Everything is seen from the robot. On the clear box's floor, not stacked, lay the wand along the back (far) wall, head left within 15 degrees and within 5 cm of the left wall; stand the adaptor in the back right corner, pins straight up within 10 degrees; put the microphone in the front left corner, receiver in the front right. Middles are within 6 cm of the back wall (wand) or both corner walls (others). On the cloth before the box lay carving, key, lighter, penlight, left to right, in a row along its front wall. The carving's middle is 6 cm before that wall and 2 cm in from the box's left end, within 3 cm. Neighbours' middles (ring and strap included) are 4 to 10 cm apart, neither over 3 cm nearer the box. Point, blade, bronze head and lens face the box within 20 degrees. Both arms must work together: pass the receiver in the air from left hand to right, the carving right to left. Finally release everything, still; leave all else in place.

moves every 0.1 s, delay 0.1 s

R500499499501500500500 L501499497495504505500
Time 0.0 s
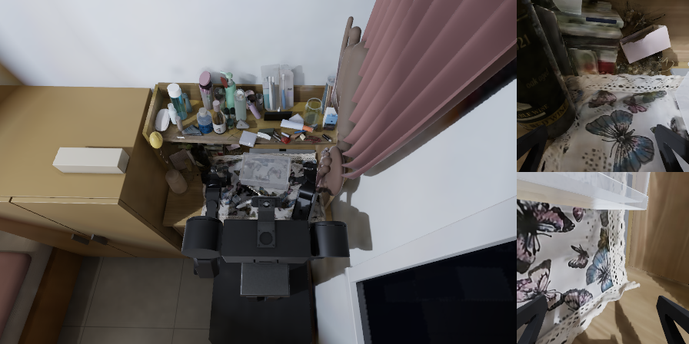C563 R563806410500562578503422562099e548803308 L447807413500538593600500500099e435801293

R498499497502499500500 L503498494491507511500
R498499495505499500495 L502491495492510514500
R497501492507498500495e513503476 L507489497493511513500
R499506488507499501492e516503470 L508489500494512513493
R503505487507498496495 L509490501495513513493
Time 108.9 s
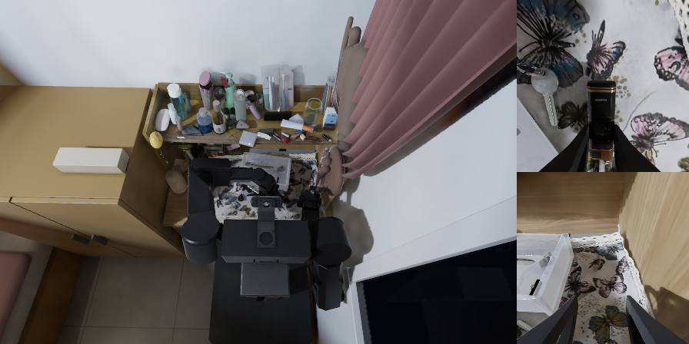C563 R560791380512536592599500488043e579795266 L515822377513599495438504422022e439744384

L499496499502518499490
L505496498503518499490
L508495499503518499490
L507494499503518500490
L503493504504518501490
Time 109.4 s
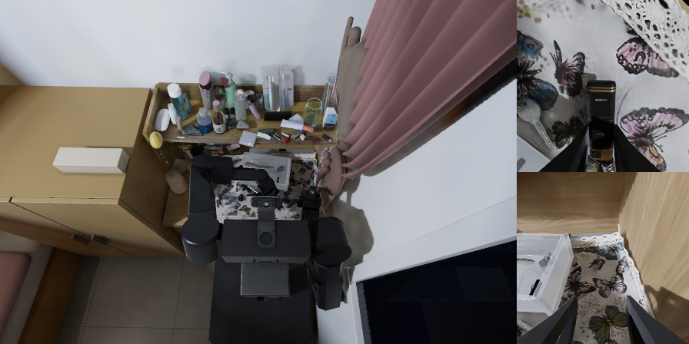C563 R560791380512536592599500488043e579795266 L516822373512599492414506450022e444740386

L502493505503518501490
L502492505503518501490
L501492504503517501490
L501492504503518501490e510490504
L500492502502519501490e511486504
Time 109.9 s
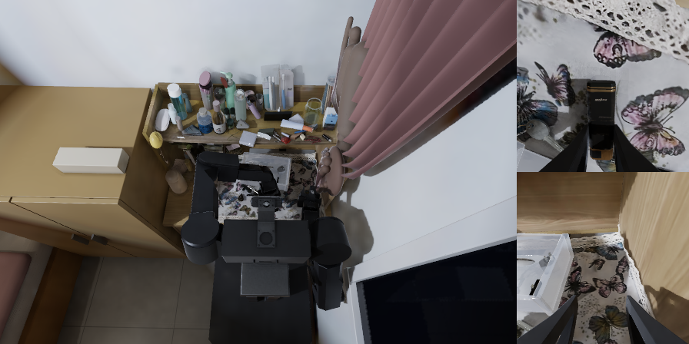C563 R560791380512536592599500488043e579795266 L515822374507599492403505477022e449736388

L503492498501519500490
L502492499502521500490
L501496498501520500490
L499500497501517500490
L499501497501513501490
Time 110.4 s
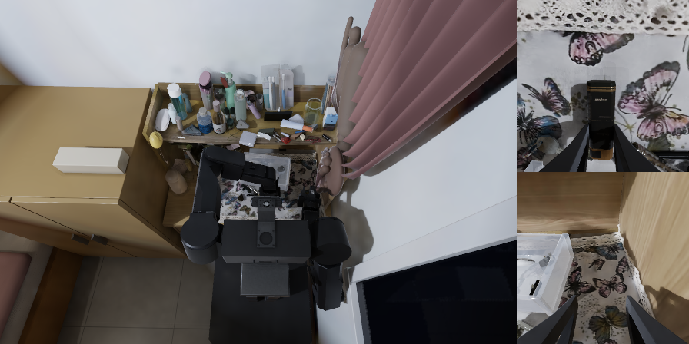C563 R560791380512536592599500488043e579795266 L516822373504599490400505508022e456731389

L499501498501508501490
L501501500502505500490
L501502502501503499490
L500501501e498504499
Le498504499
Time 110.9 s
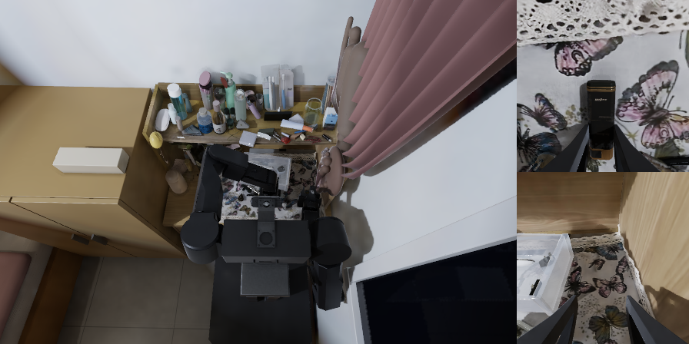C563 R560791380512536592599500488043e579795266 L515824373502599490401504516022e459729389

hold
L502499497500501499514
L502499498500501499514
L501499498500501499511
hold
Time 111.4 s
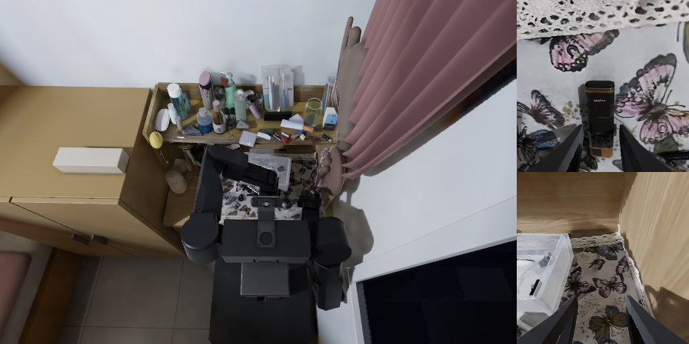C563 R560791380512536592599500488043e579795266 L515824373502600491401504516034e459729389

L501499497
hold
hold
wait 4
L499488503500498500500
L498477506500497499500
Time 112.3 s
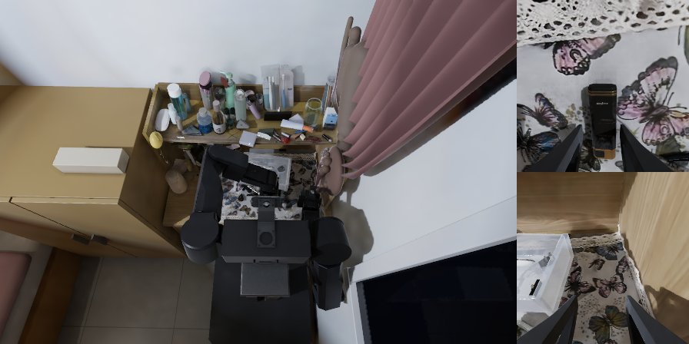C563 R560791380512536592599500488043e579795266 L516823373503600491401504516034e456729389

L493477515503492495495
L486482528507487492495
L481488524509485497494
L484491514511485503500
L496493500510488504500
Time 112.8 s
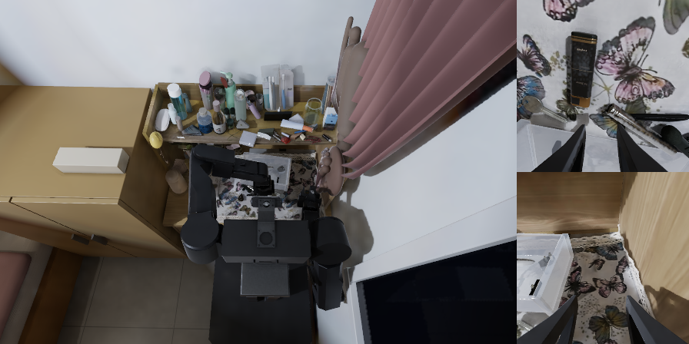C563 R560791380512536592599500488043e579795266 L508815384506599508400507495027e444730389

L499494496509489504500
L495495503510487505500e505499501
L493496508510485506500e509485505
L484498514511486509500
L488496515510484507500
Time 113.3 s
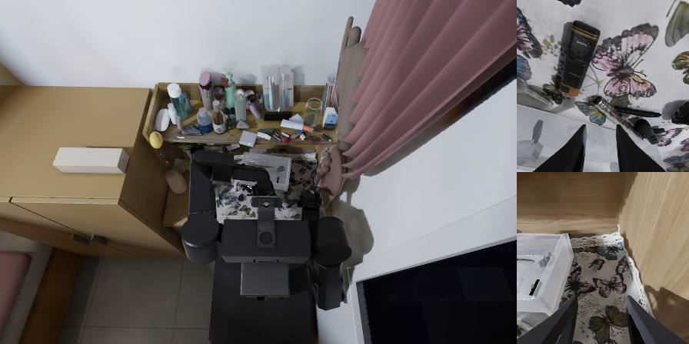C563 R560791380512536592599500488043e579795266 L505813382495597524404502472027e443735387

L488499513508483507500
L489500514507485507500
L493500513505490505500e513481506
L494500512506490504500e515478506
L492496514509488505500
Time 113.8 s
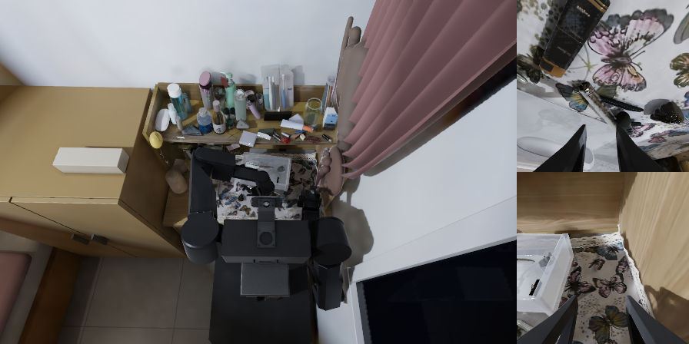C563 R560791380512536592599500488043e579795266 L501814384481594530414499449027e446731388

L494499509507491504500
L495501505507490503500e512490503
L494502505510486503500e515490503
L494499506513488504500
L498498504512488501500
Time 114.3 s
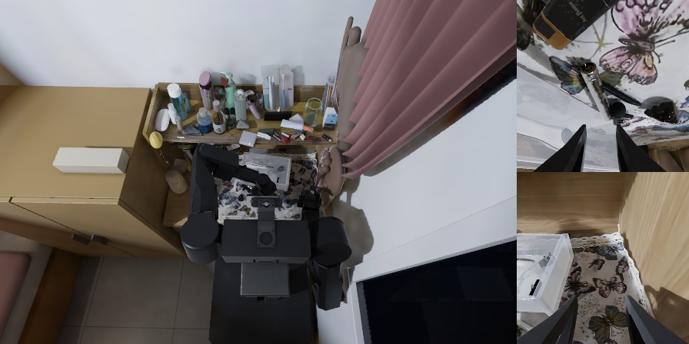C563 R560791380512536592599500488043e579795266 L498814389469586540430507429027e450729389

L500501499506494500500e509498501
L501504495e509496501
L500500497500502502500
L501497501
L501498501
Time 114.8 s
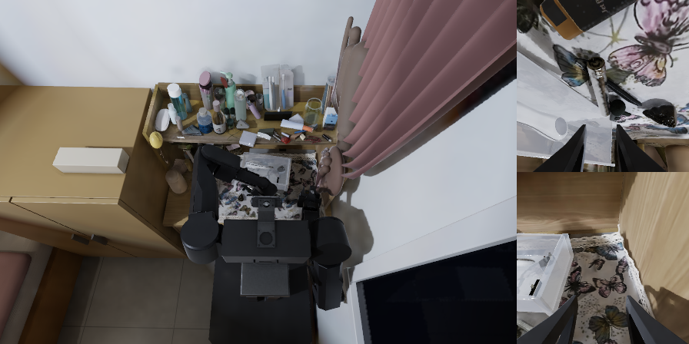C563 R560791380512536592599500488043e579795266 L497814388467584542434511426027e452729389

L501498501
L501497503
L500498502
L499499502
hold
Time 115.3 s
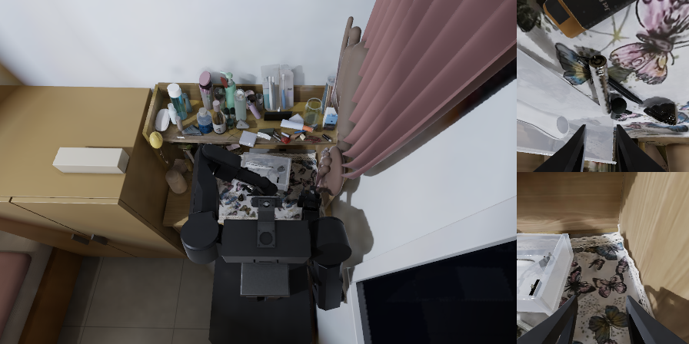C563 R560791380512536592599500488043e579795266 L498814388467584543433511426027e452728390

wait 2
L500503501
L499505502
L498508503
L497509504e507498501
L497510505e508498501
L497507507
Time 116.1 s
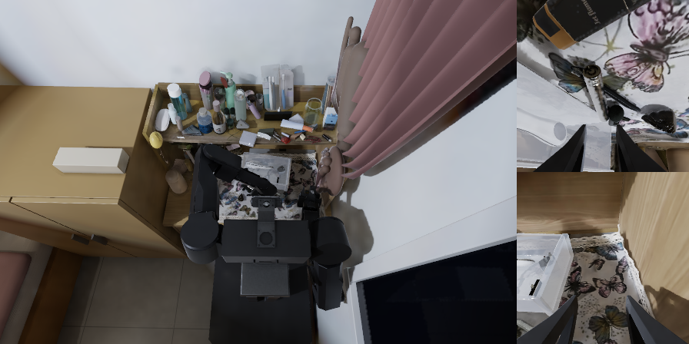C563 R560791380512536592599500488043e579795266 L497817387467585542432510427027e453728390

L498506509
L496508508
L496510507
L496510506
L496510506
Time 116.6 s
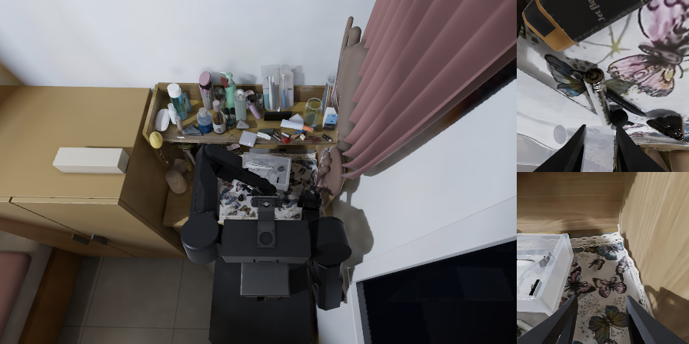C563 R560791380512536592599500488043e579795266 L497819390467584543433511427027e455728390

L496512504
L496514502
L496515501e494517496
L497512501e494516496
L497512500
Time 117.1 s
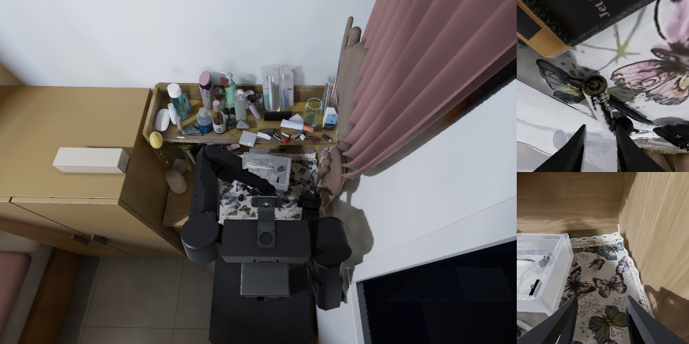C563 R560791380512536592599500488043e579795266 L497822390467584544432511428027e455730389

L496510505
L495509505
L495508502
L496506500
L496505501
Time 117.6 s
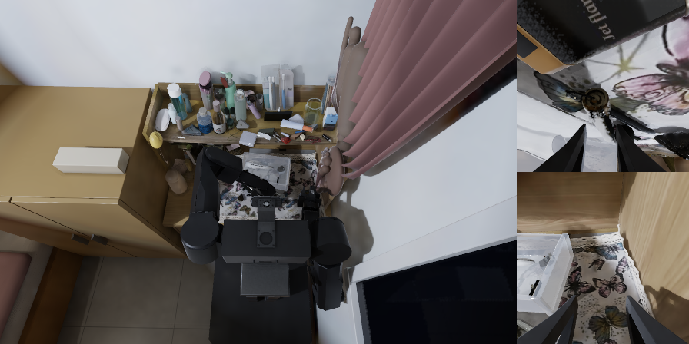C563 R560791380512536592599500488043e579795266 L496823391467584544432511428027e454733389

L496505501
L497503501500499500473e493509498
L498501501500499500473e494507498
L499502499500498500486
L499501500500500500487
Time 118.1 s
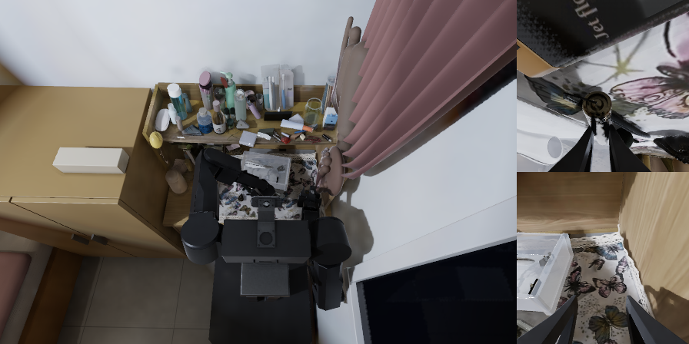C563 R560791380512536592599500488043e579795266 L496824391467584544433512427014e453734388

L500501500500500500487
hold
hold
L500500500
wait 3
L500496498
L501492496
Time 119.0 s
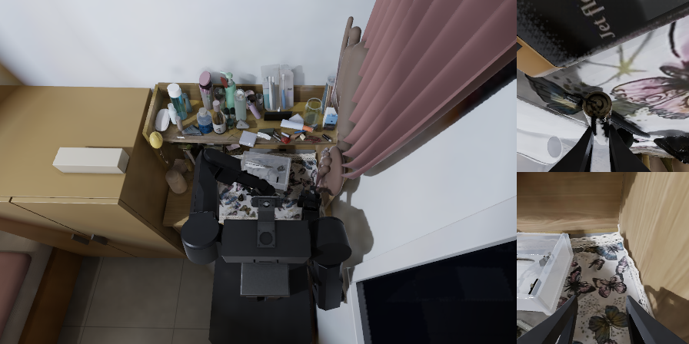C563 R560791380512536592599500488043e579795266 L496824392466583544433512426013e452734388

L501482494
L503474494
L516476487500510497490
L527478485501518495490
L534483478501521496490
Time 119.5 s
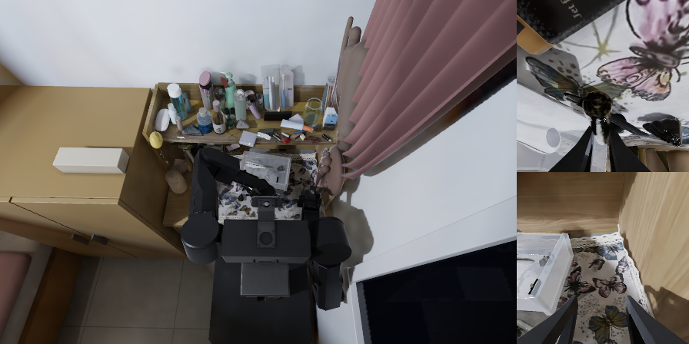C563 R560791380512536592599500488043e579795266 L497819388469584545429511430013e453733389

L538484473502521497490e532490502
L531486479502516497490e528490502
L527489479503516498490
L529490479505518498490
L522493480503515499490
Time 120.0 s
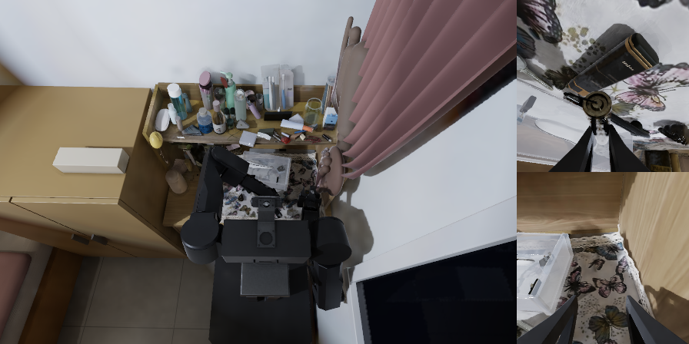C563 R560791380512536592599500488043e579795266 L511816379485583554415517451013e462733388

L522499478503516498490
L519506481506518497490
L520509478503520498490e508521494
L524505478500522499490e505521494
L526498486500519498490
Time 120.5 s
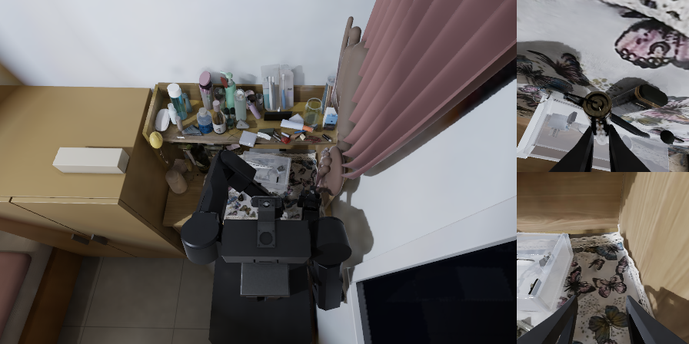C563 R560791380512536592599500488043e579795266 L521819372505578562404522481013e470737387

L527492496502519498490
L529490498504520499490e509500499
L525489502506518500490e504503498
L517494500502509497490
L511501498502508499490
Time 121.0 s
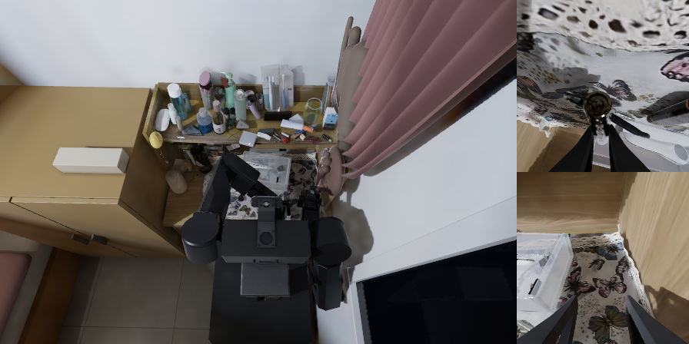C563 R560791380512536592599500488043e579795266 L532818370524576561403524509013e472741385

L512502500503509500490e498511496
L511503500503508501490e496516495
L511504495499504498490
L506500500501504499490
L503500503e492511497
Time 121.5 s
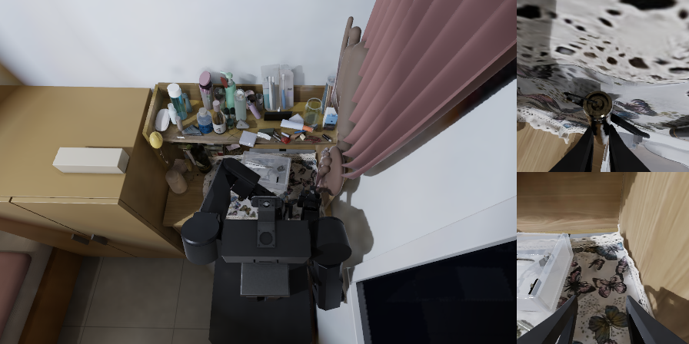C563 R560791380512536592599500488043e579795266 L536820369531574559405523520013e471746383

L504501503e490517495
L503506498498499498490
L502504499
hold
Le496506498
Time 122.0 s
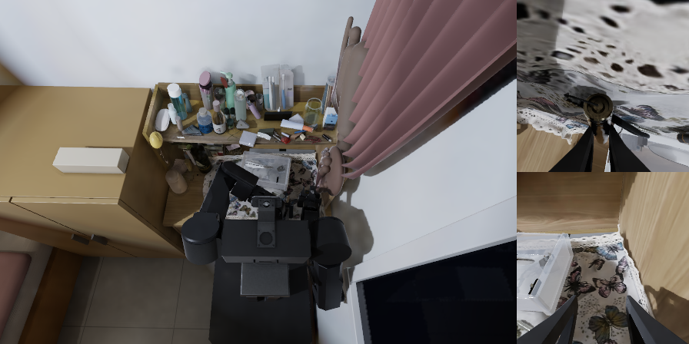C563 R560791380512536592599500488043e579795266 L537821370533573560405524522013e469750382

L500501501501501500514e496506498
L499502500499500500514
L499500500500500500513
L500498501
hold
